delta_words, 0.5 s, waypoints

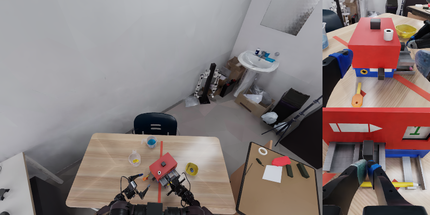R 70 1166 333, -54 50 68, 78 -1 63, 0. L -95 1089 311, 78 1 62, 62 0 -78, 80. Camera 1238, 1 74 67, 100 -1 0

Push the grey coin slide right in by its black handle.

R right 16 up 5 near 20 tipaway 1 tipleft 1 L right 0 tipaway 0
